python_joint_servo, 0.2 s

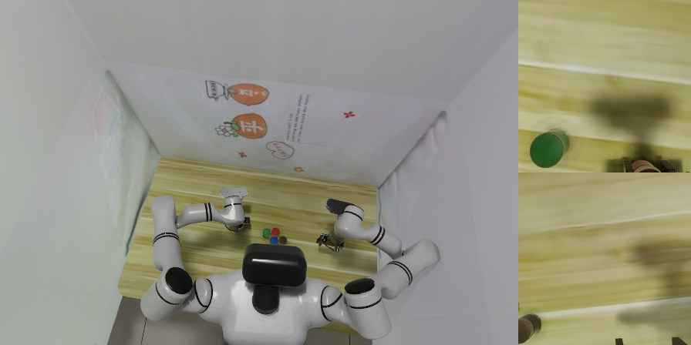R joints 33 78 -117 -120 -114 -102 253, 223 -234 112, -1 0 -100, -18 -98 0, 56. L joints -56 -95 144 90 126 77 -259, 315 118 33, 15 1 -99, 3 -100 0, 34. Camera -45 16 1280, 43 2 -90, 6 -100 0
right.servo_j([0.568, 1.370, -2.037, -2.089, -1.986, -1.777, 4.408])
right.gripper.move(0.056)
left.servo_j([-0.979, -1.664, 2.508, 1.570, 2.202, 1.343, -4.518])
left.gripper.move(0.034)

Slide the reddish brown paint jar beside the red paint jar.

left.servo_j([-1.081, -1.744, 2.505, 1.444, 2.154, 1.319, -4.382])
left.gripper.move(0.027)
